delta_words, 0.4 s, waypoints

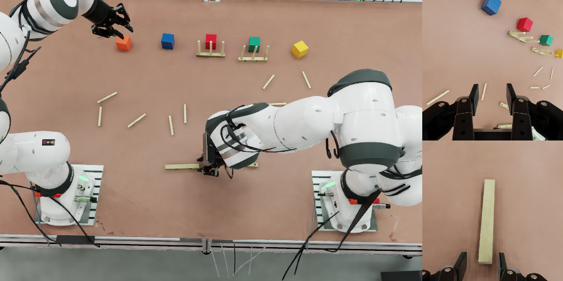R -22 1141 401, -61 80 -3, -4 1 100, 40. L -281 839 777, 47 87 16, 82 -50 27, 40. Camera 1169, 1 91 40, 100 -2 0

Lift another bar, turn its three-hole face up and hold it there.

R left 6 down 10 away 2 cw 1 open 1 L right 0 tipaway 0 open 1
